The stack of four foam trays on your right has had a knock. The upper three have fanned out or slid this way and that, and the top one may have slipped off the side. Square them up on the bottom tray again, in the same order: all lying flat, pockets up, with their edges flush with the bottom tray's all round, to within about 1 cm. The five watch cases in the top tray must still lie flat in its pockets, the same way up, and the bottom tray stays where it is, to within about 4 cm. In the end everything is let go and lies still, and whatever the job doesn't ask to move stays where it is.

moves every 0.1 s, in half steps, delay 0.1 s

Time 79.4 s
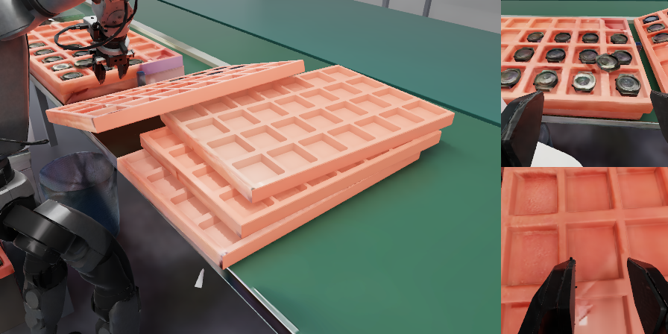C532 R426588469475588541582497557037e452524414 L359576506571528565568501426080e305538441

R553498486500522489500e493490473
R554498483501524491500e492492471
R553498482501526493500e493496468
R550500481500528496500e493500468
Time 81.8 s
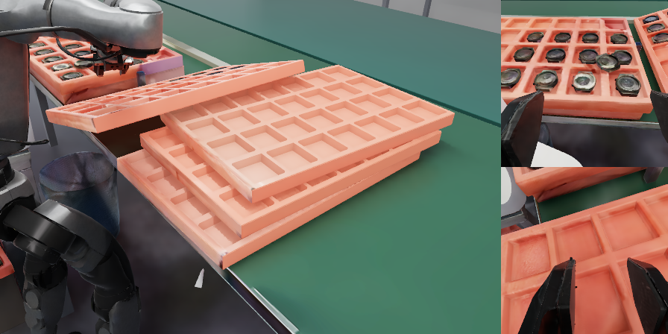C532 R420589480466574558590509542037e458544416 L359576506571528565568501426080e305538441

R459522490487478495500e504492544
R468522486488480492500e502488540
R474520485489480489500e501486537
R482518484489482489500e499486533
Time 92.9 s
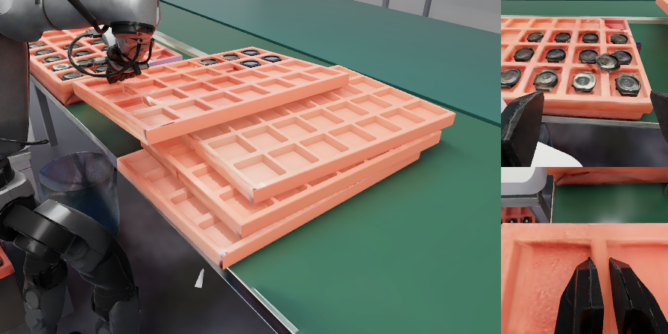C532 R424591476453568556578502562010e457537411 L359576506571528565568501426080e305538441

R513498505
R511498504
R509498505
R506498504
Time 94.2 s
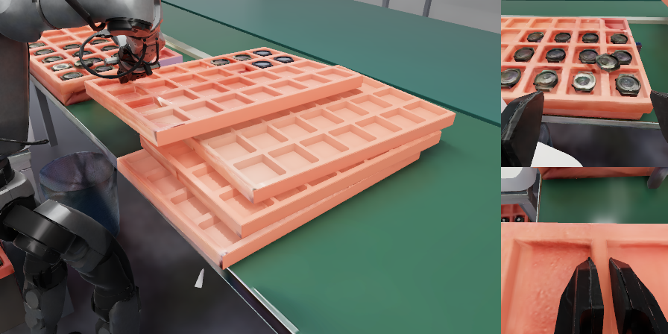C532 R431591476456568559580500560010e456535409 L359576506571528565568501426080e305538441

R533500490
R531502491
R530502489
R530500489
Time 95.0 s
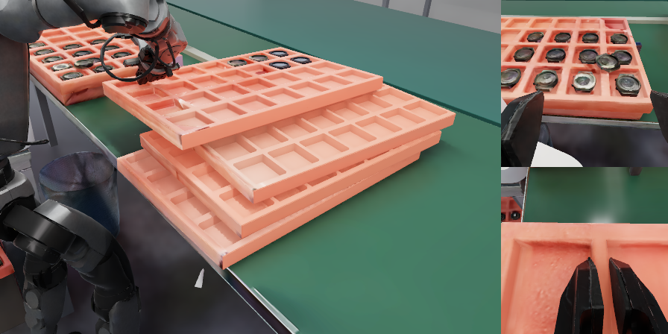C532 R442590473456568559580500560010e455534407 L359576506571528565568501426080e305538441

R537502489498504501491
R535502489
R535500489
R535500489
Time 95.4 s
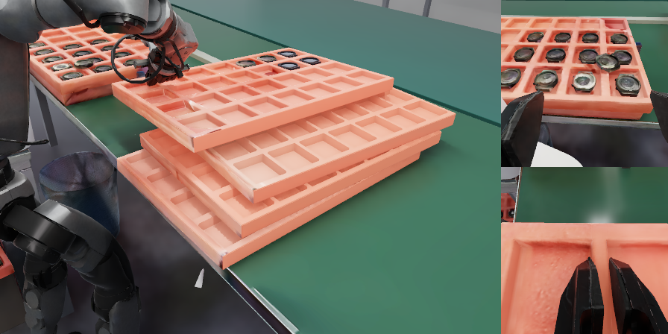C532 R447591472456568559580500560010e455534407 L359576506571528565568501426080e305538441

R537500489
R535500489500504500491
R533500490
R531500491
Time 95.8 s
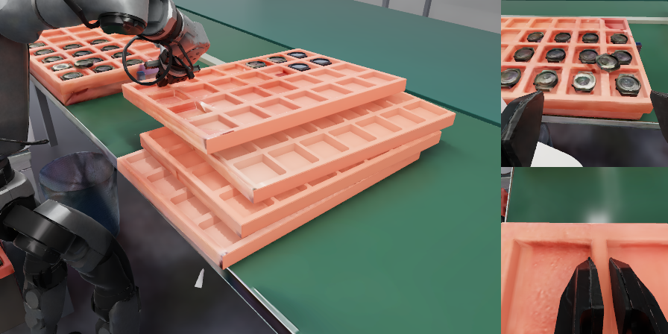C532 R453590470457568559581500559010e455534407 L359576506571528565568501426080e305538441

R535500491
R532500493
R534500492
R535500491498504501491
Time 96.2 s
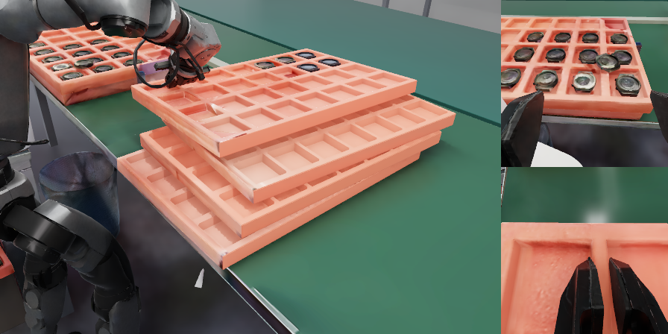C532 R457590469457568559581500559010e455535407 L359576506571528565568501426080e305538441

R537500491
R535498491
R535498491501506502491
R536496493503506501491
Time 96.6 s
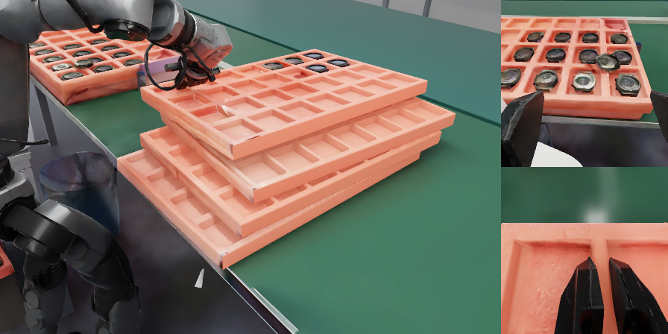C532 R463591467457569559581500559010e456537408 L359576506571528565568501426080e305538441

R538496492503506503491
R536496493503506503491
R534494494503506503491
R532496493501506502491
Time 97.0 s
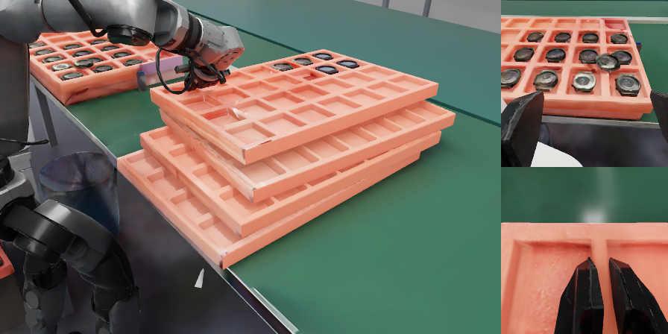C532 R468591466457568560581500558010e457539410 L359576506571528565568501426080e305538441

R530496494
R528496494502506504491
R526494495503506503491
R524494496503506503491
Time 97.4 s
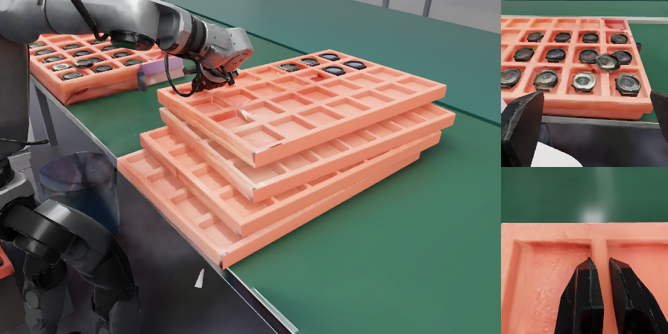C532 R471591465457567560581500558010e457542411 L359576506571528565568501426080e305538441

R520496496
R518496497
R518496497
R518496497
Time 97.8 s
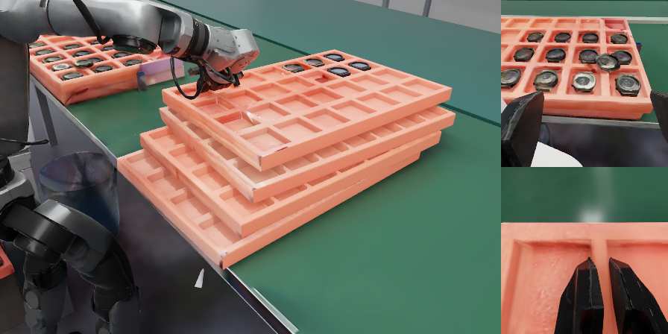C532 R474591464457567561581500558010e457543412 L359576506571528565568501426080e305538441

R519496498501506502491
R517496499501506502491
R517496499501506502491
R516496497501506502491
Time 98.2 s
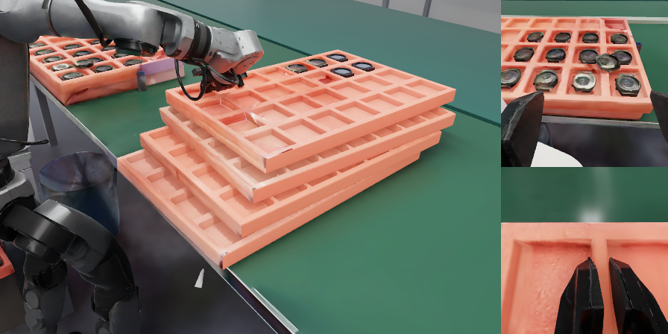C532 R475591464457566561581500558010e458545414 L359576506571528565568501426080e305538441

R518498497501506502491
R518498497502506504491
R518498497502506504491
R517498495501506502491
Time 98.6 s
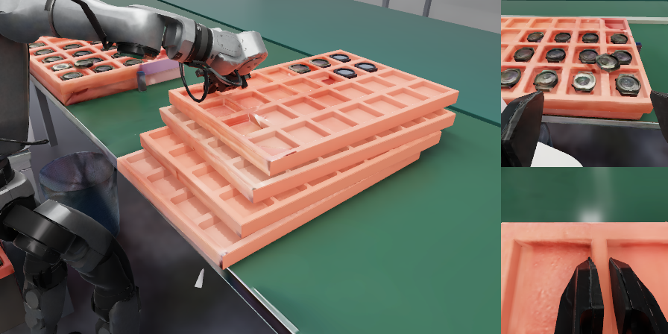C532 R477591464456566562581500558010e458547416 L359576506571528565568501426080e305538441

R517498495
R514498496
R512498497
R507498497
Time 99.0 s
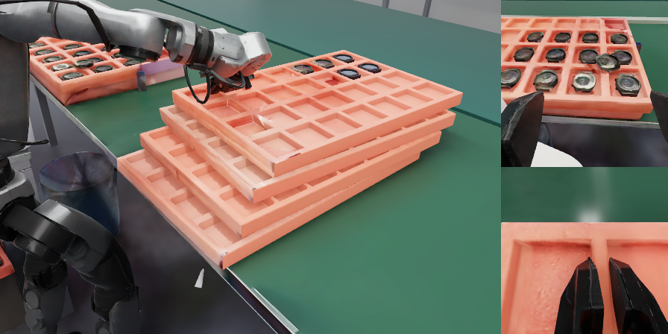C532 R479591463457566562582500558010e458548417 L359576506571528565568501426080e305538441

R506498498
R504498498
R504498498
R504498498
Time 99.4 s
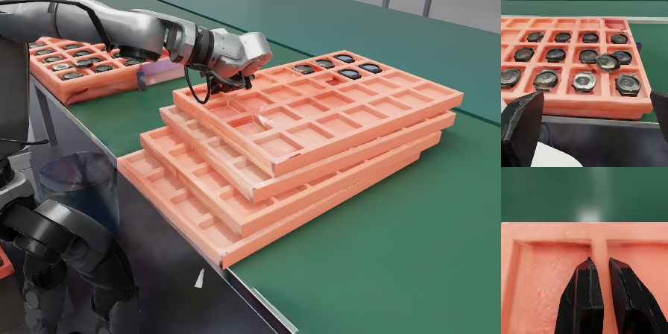C532 R479591463457566562582500557010e458548418 L359576506571528565568501426080e305538441

R504498498
R504498498
hold
hold
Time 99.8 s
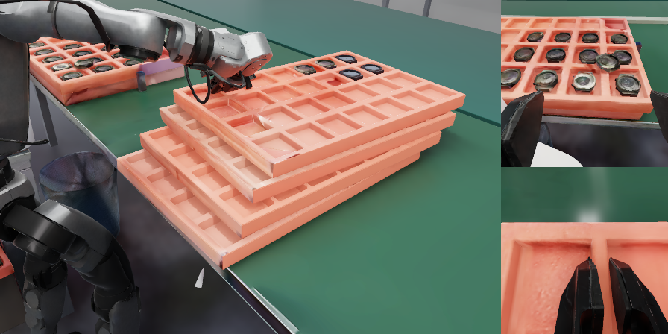C532 R479591463458565563583500556010e458548417 L359576506571528565568501426080e305538441

hold
hold
R500502500500500500518
R500502500500500500518
R498498501500498500514
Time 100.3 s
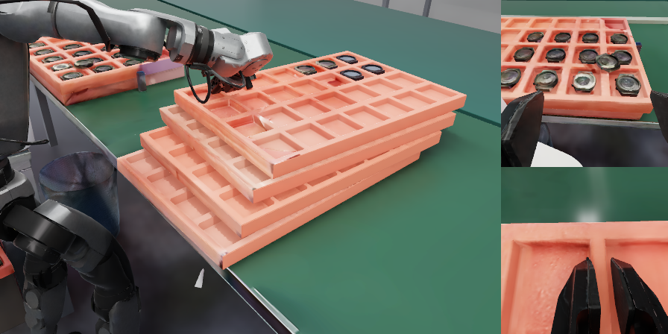C532 R480591463459565563584500555019e458548417 L359576506571528565568501426080e305538441

R494492501
R493482499
R489474494
R486478497
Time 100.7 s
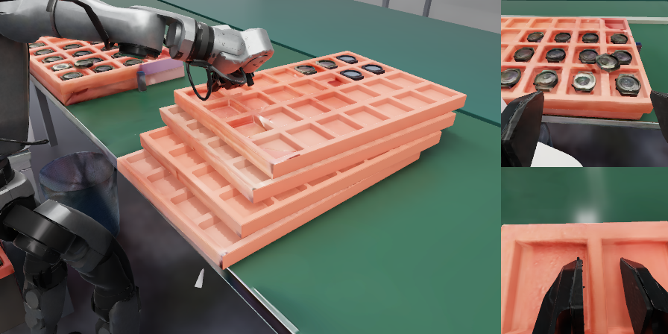C532 R480588462459566563584500554026e458545416 L359576506571528565568501426080e305538441

R480484493
R476490489498496501500
R472488481
R468490481498494501500
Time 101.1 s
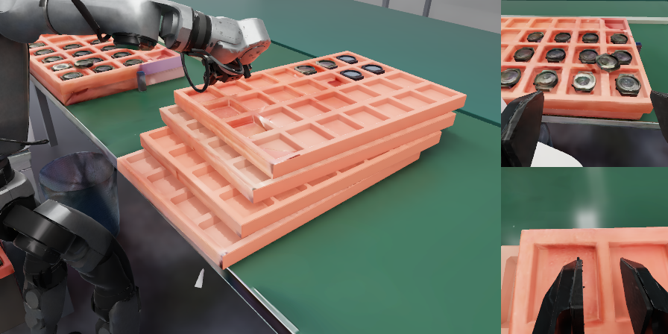C532 R479585460460567563584499554026e457541412 L359576506571528565568501426080e305538441

R471490482498494501500
R470494480498494501500
R470498480
R466502477498496501500
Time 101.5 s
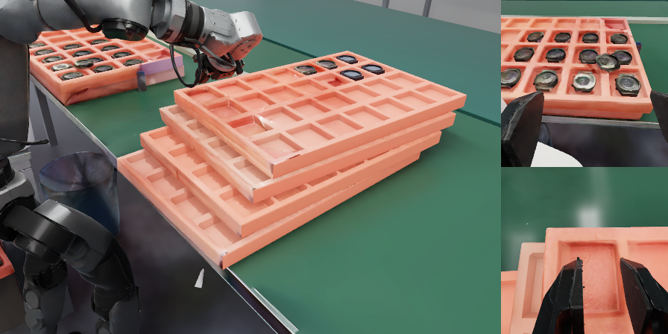C532 R475583456460568561583499555026e455536407 L359576506571528565568501426080e305538441

R467500479
R466500477498494501500
R469502478498494501500
R477502486
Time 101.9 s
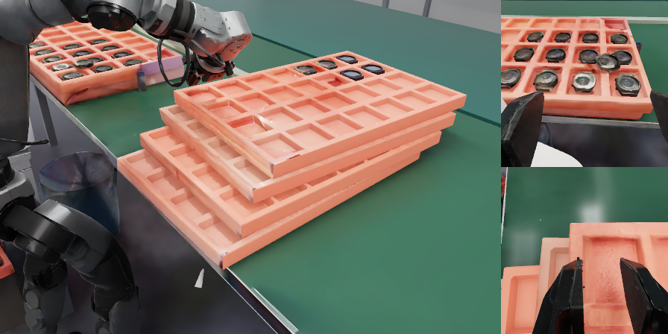C532 R471582451460570560583499556026e453531403 L359576506571528565568501426080e305538441

R476506484
R474508481
R471510473498496501500
R470510476
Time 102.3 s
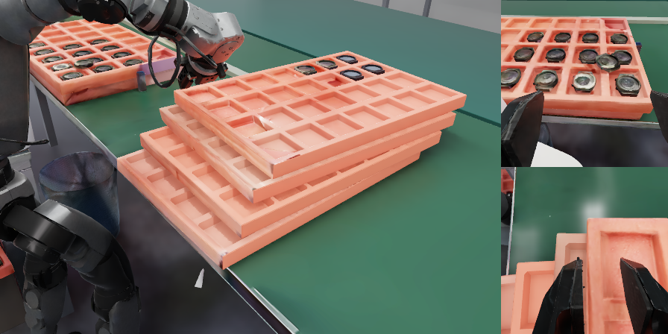C532 R468583448460570559583499556026e451528401 L359576506571528565568501426080e305538441

R470510476496496502500
R469510474
R477508482
R476514480496496502500
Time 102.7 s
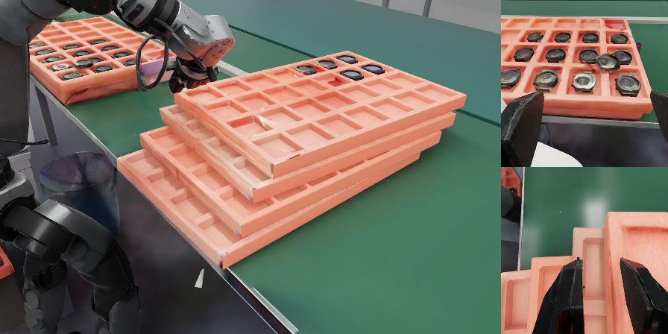C532 R464583444460571558582499557026e449525400 L359576506571528565568501426080e305538441

R475516478
R470520471496494500500
R468520470496494500500
R468520470496494500500
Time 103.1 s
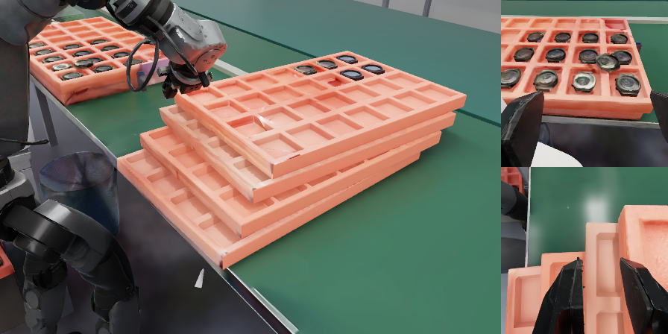C532 R461585441461572558582498557026e448523399 L359576506571528565568501426080e305538441

R467520468494496501500
R475516478494496502500
R475520478494496502500
R475524478494496502500
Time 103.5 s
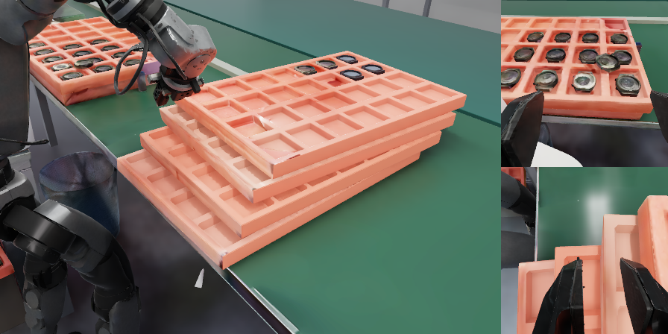C532 R459587439463573557582497557026e447522399 L359576506571528565568501426080e305538441

R471528473494494502500
R472526475494494502500
R474526474495496504500
R473524477495496504500
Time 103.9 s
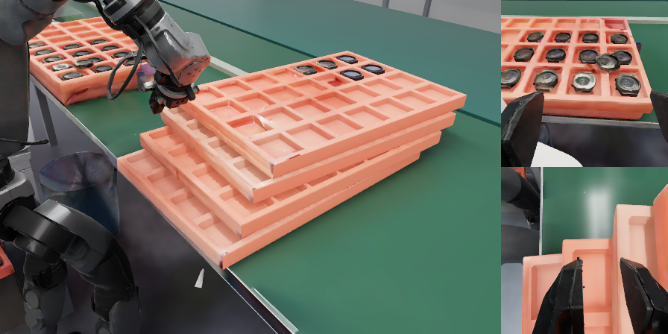C532 R457590436463575555581497558026e447522399 L359576506571528565568501426080e305538441

R473522479495496504500
R477518482495496504500
R480518483496496506500
R480520485496496506500
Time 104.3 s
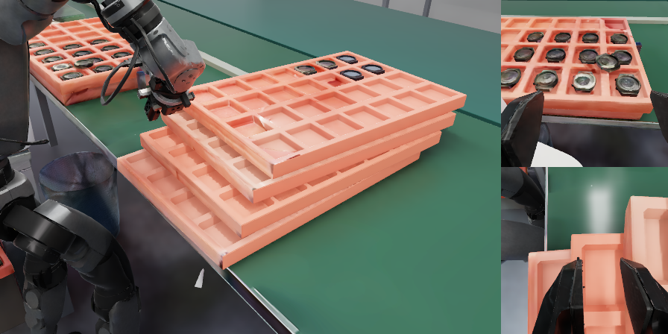C532 R455592434463575555581497559026e448523399 L359576506571528565568501426080e305538441

R480522485495496504500
R482520484495498504500
R482520484495498504500
R481518486496496506500
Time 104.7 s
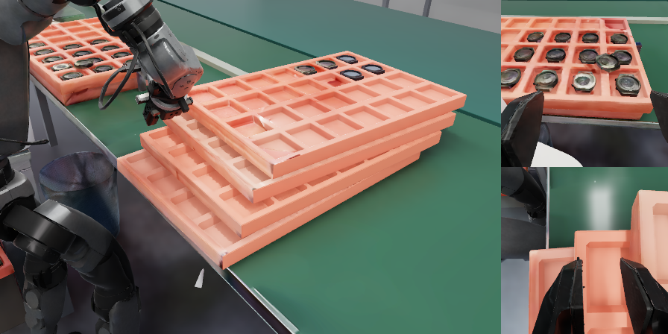C532 R454594433463575555581497558026e448524399 L359576506571528565568501426080e305538441

R483518486495496504500
R483518486495496504500
R482518484495498504500
R483514486496498506500
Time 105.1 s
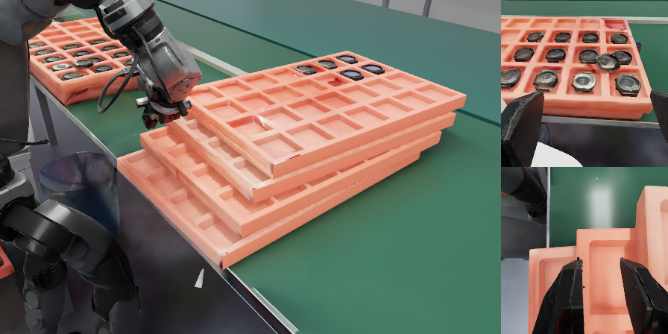C532 R454596433464576554581497559026e448525399 L359576506571528565568501426080e305538441

R484514487496498506500
R484516487495496504500
R484518487495496504500
R485520485493496505500
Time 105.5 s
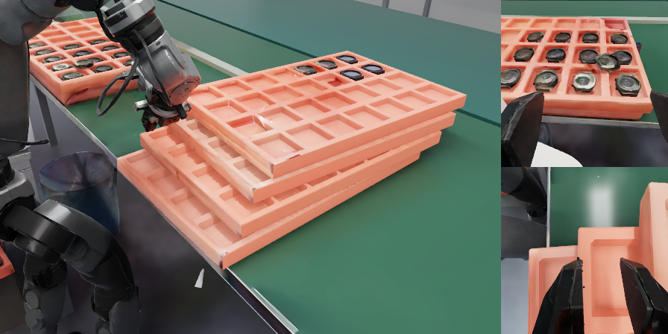C532 R453597433464576554580496559026e449526399 L359576506571528565568501426080e305538441

R486520487494498507500
R485520485493498505500
R486514487495498504500
R486512487495498504500
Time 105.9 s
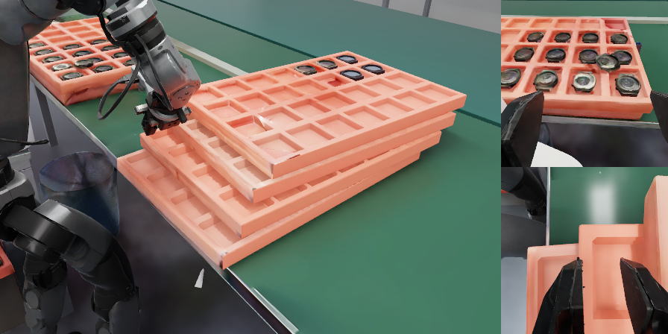C532 R454599433464576554581497559026e449526399 L359576506571528565568501426080e305538441

R484510487496498506500
R484510487496498506500
R484508487496498506500
R484508487496496506500
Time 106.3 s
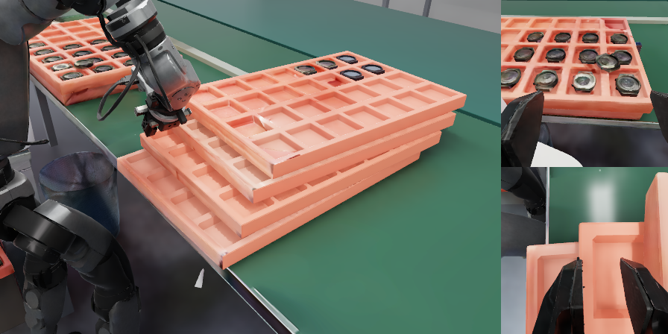C532 R453599432464576553581497559026e449527399 L359576506571528565568501426080e305538441

R487506490498498505500
R493502494
R497502497
hold
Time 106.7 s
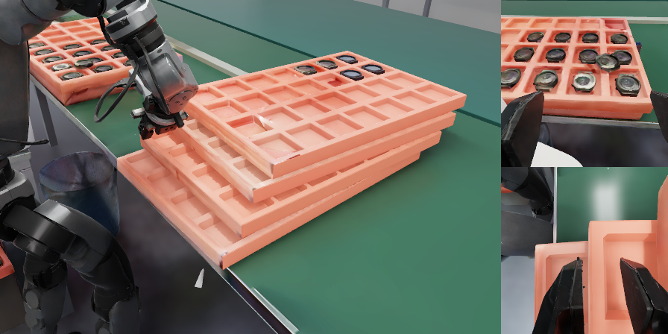C532 R452600431462576552580499560026e450527399 L359576506571528565568501426080e305538441

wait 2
R500504500
R499508498
R499510498
R502510499
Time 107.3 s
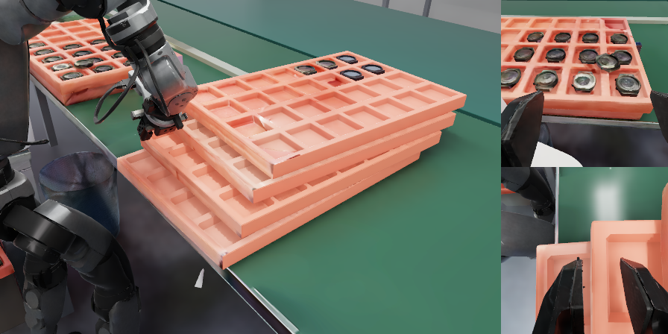C532 R451601431461576552580500560026e450528399 L359576506571528565568501426080e305538441

R502510499
R502508499
R502508499
R502508499
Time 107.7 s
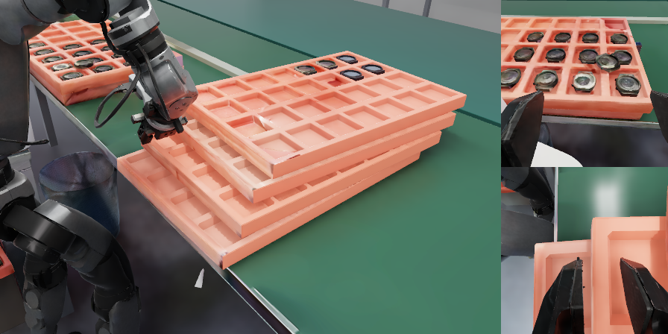C532 R451603431461576552580500560026e450529399 L359576506571528565568501426080e305538441

R502510499
R501510497
R501510497
R501508497
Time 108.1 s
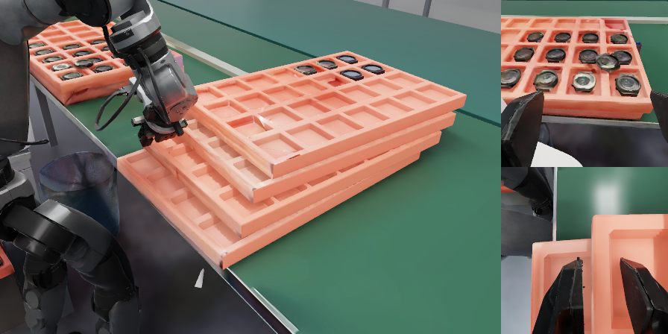C532 R451604431461576552580500560026e451530399 L359576506571528565568501426080e305538441

R502504499
hold
hold
hold
R502500499497500499480
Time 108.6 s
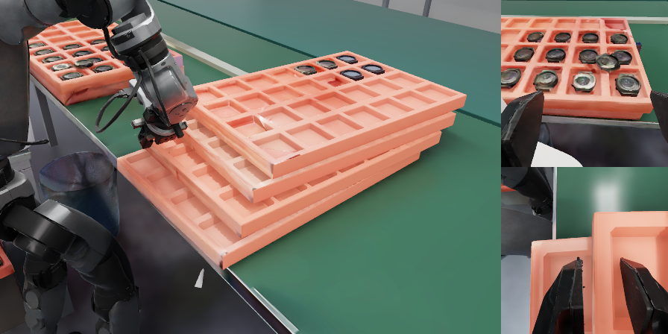C532 R451605431461576552580500560026e451531399 L359576506571528565568501426080e305538441

R502500499499500498480
R500500500500498500490
R499500498500498500493
R500500500500498500493
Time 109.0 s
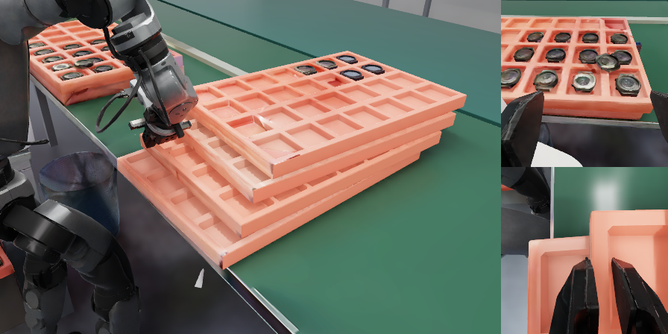C532 R452605431462576552580499560014e451531399 L359576506571528565568501426080e305538441

R500500500500500500493
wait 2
R492498491500498500490
R486496482
R486496482
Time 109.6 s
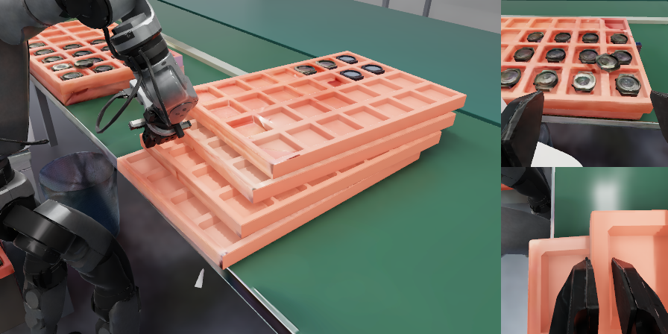C532 R451605430462576552580499560014e451531399 L359576506571528565568501426080e305538441

R484496483498498501490
R485496485
R484496483
R484498483501498502490
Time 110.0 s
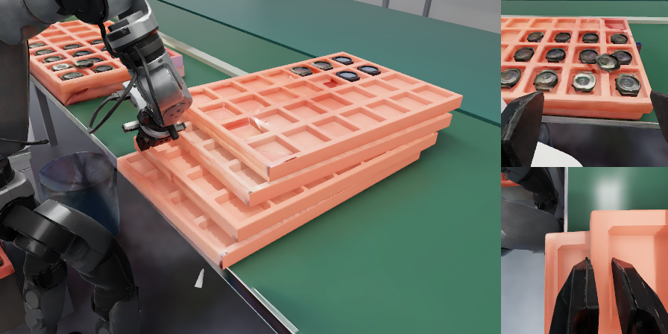C532 R449605427462577551579499561014e450530399 L359576506571528565568501426080e305538441

R485498485
R485498485
R486496487
R486496488
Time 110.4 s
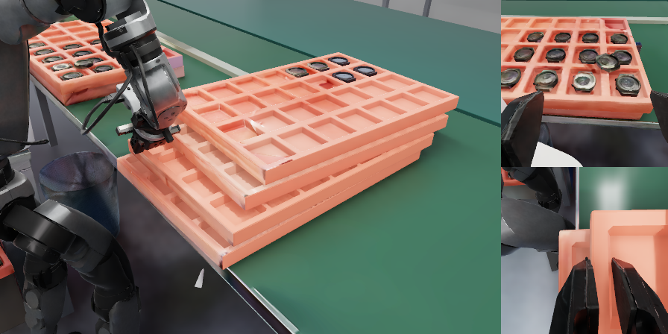C532 R447605425461577551579499562014e450529398 L359576506571528565568501426080e305538441

R489496489501498502490
R489496489
R489496489
R489496489
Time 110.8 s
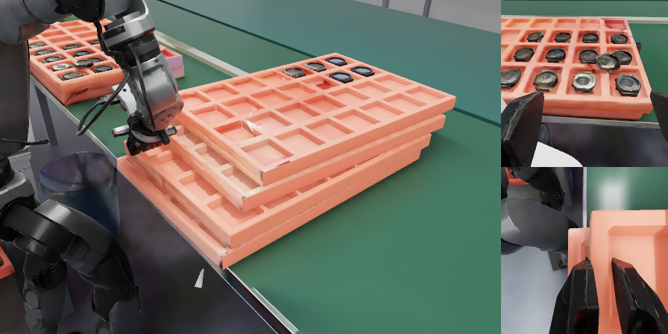C532 R446605423460577550578499563014e450529398 L359576506571528565568501426080e305538441

R490496491
R491496493
R492496492
R491496493
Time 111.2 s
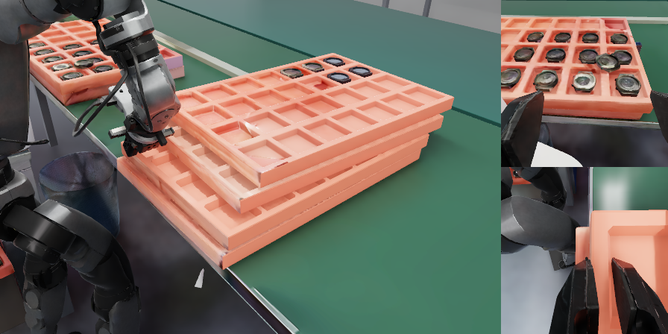C532 R445604422460577550578499563014e450529398 L359576506571528565568501426080e305538441

R490496491500500500490
R489496489
R491498489
R491498489501500502490
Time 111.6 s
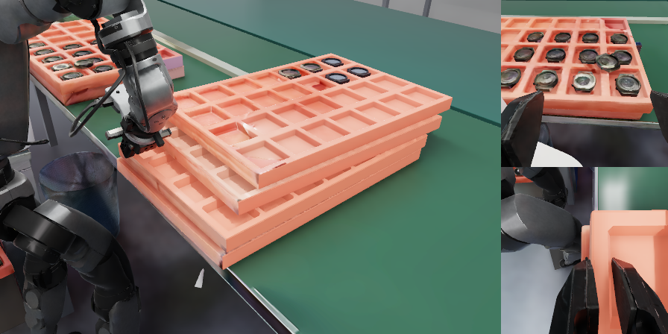C532 R444604421460577550577499563014e450529398 L359576506571528565568501426080e305538441

R492496491
R493496494
R492496497
R493498499
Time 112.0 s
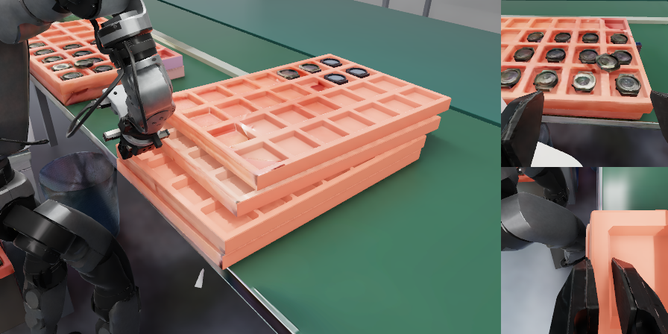C532 R443604420460577550577499564014e450529398 L359576506571528565568501426080e305538441

R493498499
R494498501
R494496501
R496498500
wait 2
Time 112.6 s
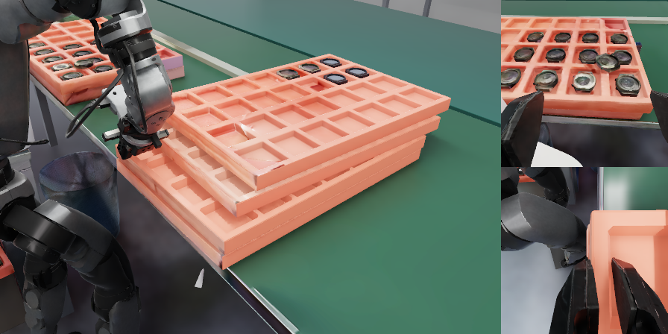C532 R443604420460577550577499564014e450529398 L359576506571528565568501426080e305538441

hold
hold
R500500500500500500514
R500502500500500500514
R499498498500500500511
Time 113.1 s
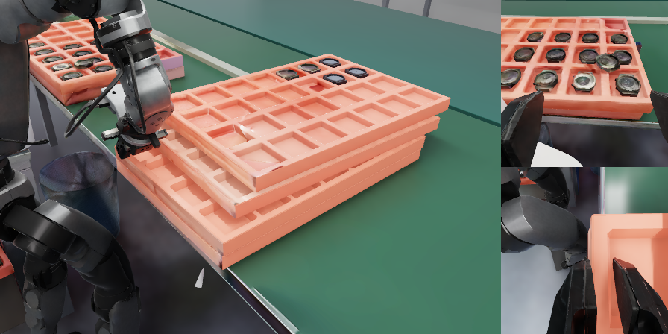C532 R442604420459576551577499564025e450529398 L359576506571528565568501426080e305538441

R501494497
R503482497
R507472497
R506478499
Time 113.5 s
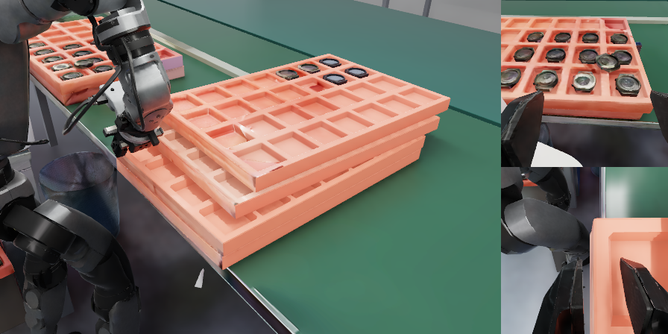C532 R442601419458576550577500564026e449527398 L359576506571528565568501426080e305538441

R513478501498502494500
R520478500495504493500
R528474499494504492500
R529476503494506492500
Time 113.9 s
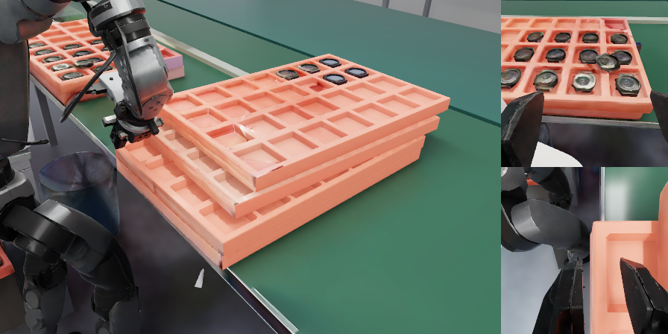C532 R444597419460578549577500563026e447523399 L359576506571528565568501426080e305538441

R528478503494506492500
R532482504494506492500
R534486503496504491500
R539488501496504491500
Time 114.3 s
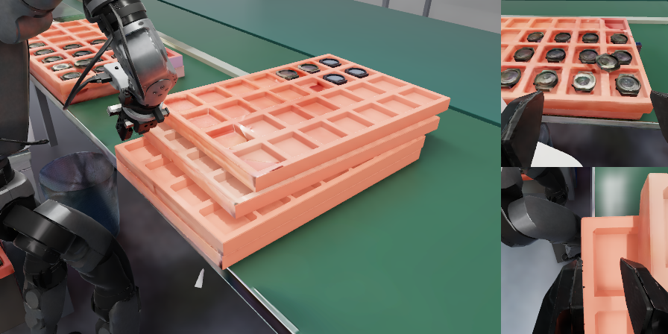C532 R447593419463580547579500562026e446520399 L359576506571528565568501426080e305538441

R539490501495504489500
R538490501496504491500
R535492500494504492500
R535492500496504491500
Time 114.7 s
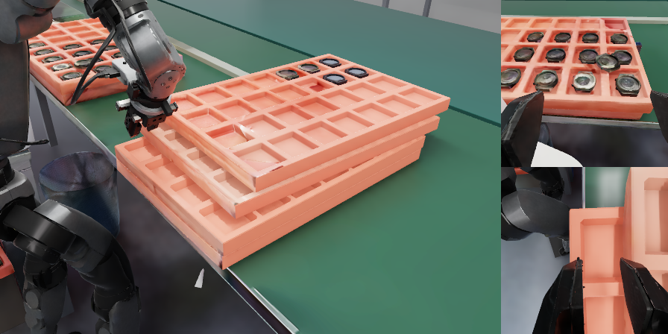C532 R451592419465582546579499561026e445519399 L359576506571528565568501426080e305538441

R527494502497504493500
R527496502499504492500
R528498503499504492500
R529500503499504492500
